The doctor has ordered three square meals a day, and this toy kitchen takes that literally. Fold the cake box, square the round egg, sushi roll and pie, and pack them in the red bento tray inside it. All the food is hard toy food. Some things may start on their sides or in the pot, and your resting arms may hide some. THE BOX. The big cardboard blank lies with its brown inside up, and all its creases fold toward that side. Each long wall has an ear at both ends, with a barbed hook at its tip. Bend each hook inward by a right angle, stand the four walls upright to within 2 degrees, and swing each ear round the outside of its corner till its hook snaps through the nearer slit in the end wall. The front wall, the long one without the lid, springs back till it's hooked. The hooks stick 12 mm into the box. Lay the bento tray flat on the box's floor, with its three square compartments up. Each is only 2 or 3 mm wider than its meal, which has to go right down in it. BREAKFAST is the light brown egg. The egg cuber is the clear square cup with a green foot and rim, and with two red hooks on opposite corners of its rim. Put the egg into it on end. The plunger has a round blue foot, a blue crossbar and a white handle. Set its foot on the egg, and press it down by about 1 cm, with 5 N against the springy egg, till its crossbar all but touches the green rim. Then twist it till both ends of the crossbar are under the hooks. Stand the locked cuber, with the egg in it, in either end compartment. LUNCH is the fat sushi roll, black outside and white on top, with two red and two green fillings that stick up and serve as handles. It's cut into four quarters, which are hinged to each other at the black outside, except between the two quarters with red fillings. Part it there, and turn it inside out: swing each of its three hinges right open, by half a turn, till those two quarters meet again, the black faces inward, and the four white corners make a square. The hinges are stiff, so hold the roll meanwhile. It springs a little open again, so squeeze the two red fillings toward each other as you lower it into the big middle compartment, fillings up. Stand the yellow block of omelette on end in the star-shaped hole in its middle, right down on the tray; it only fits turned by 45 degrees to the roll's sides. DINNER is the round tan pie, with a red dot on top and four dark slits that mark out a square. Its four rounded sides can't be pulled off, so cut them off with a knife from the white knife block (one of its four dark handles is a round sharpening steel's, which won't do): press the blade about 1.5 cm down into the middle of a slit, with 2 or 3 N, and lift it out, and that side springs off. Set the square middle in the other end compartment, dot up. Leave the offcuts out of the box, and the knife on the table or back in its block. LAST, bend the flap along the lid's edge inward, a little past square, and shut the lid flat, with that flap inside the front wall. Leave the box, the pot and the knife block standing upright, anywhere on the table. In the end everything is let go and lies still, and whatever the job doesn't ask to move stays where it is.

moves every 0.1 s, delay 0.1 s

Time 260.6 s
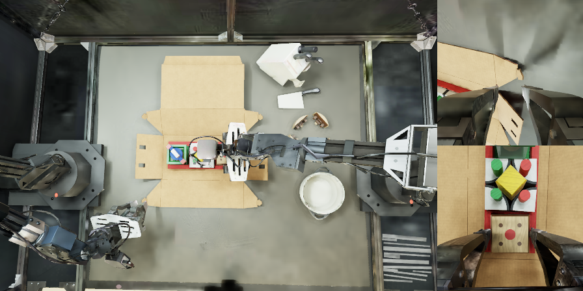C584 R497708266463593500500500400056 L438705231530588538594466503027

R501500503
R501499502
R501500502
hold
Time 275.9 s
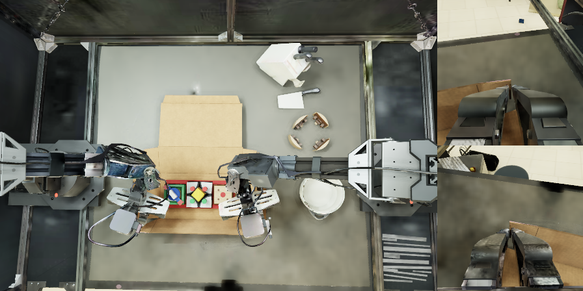C584 R519698214519561423598495520003 L437699214477562425597508477002

R500500503498505501498 L501501502498495500499
R500499502500502500514 L500500502500497501514
R500499503500502500510 L501501502500498501511
R500499504500502499506 L501500502500498500507
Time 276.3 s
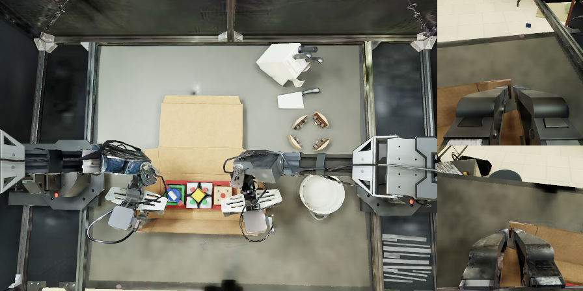C584 R519698213516559421598497517012 L438699214480561423598507480012

R501502504
R502503505
R502502503
R501502503
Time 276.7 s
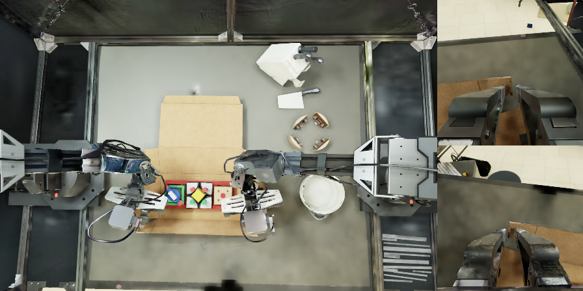C584 R519698214516559421599497517012 L438700215481560423598507481012

R501502502
hold
hold
hold
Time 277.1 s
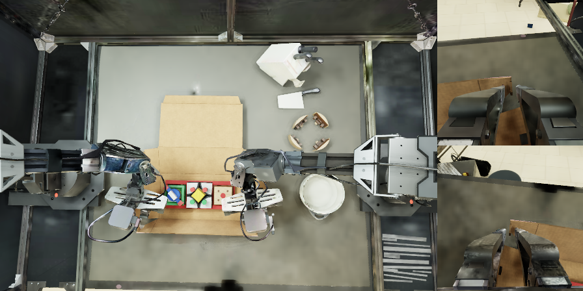C584 R519698214516559421599496516012 L438699215481560423598507481012

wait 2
R497487508501500501500 L504487508
R493474515502501501500 L507475515501499500500
R498479516506507499500 L502481516506494502500
R505491513509513496500 L495493514511489506500
R510502510512517494500 L491502510514486507500
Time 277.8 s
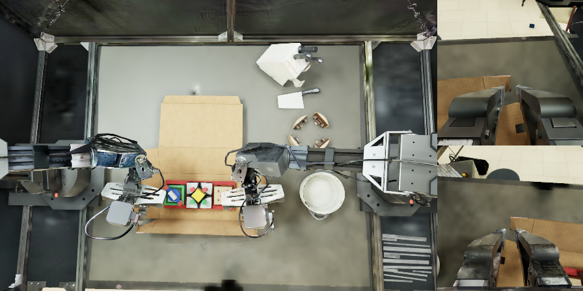C584 R519693219511563423599492507012 L438694219484564425599513490012

R511505508513518495500 L491505510515485507500
R510505509512519496500 L491506509514484506500
R510506508512518496500 L490507508514484506500
R510506508511519496488 L490506508513484506488
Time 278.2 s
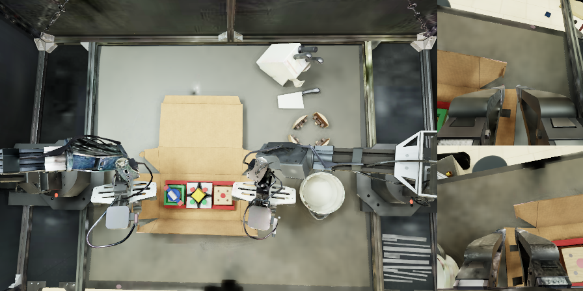C584 R523694223498574433597485481012 L434695223493575435596522515012

R510506507511519498488 L491506508512483505488
R511507507511519498500 L491506508512483504500
R511508507511519499500 L491506508512482504500
R512508508510519499500 L492506508511482503500
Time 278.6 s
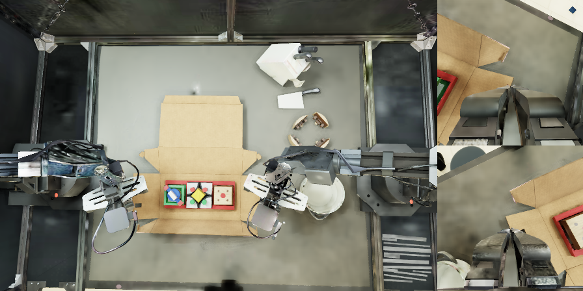C584 R527696226485582445588485454000 L431697226502584446588524541000

R512508508509519500500 L492506509510482502500
R512508509508520501500 L492507509510482501500
R512509509508520502500 L492506509510481501500
R512509509507520503500 L493506509509481500500
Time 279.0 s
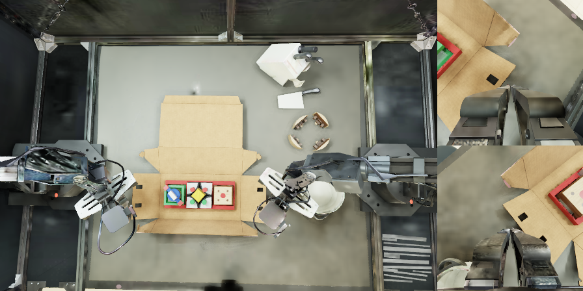C584 R531698230472587459572491431000 L428698229512590458573521565000

R512510510506520504500 L493506509509481499500
R513510510505521504500 L493506509508481498500
R513510511504521505500 L493505508508482498500
R501515507503512504500 L493505509507481497500
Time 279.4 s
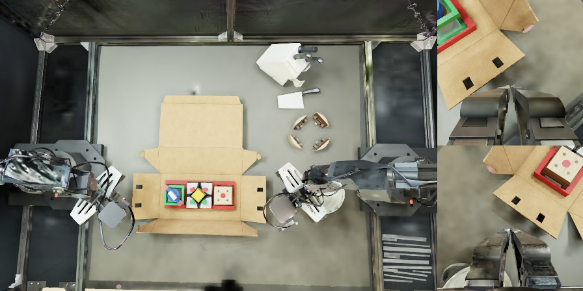C584 R536700234458587473550498414000 L424700232522593471553514584000

R490521503502504502500 L493505509507481496500
R488526500 L494505509507482495500
R490528499 L494505509507483495500
R493519499 L501510506506491496500
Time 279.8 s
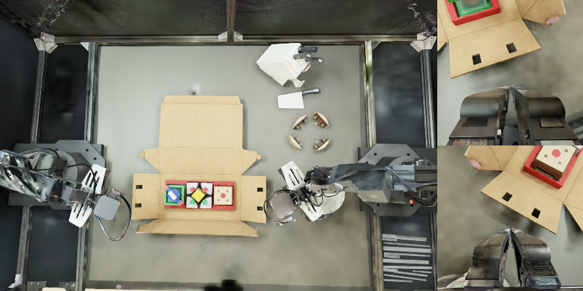C584 R534706235454586476547500412000 L421702235532593484526508596000

R497512499 L507514504505499498500
R498507499 L510514503503501500500
R498506499 L508511502
R499505499 L507509501
